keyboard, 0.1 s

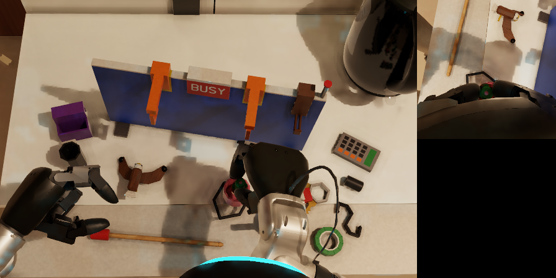R 63 748 254, -49 87 7, -12 -14 98, 14, tips -29 74 125, -25 95 121, -56 44 54. L -119 687 194, 88 47 -9, 29 -39 87, 23, tips 7 70 130, 3 99 133, 43 41 59. Camera 871, 2 92 40, 100 -2 0

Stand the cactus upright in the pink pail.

R> f2 w1 x14 L> z7
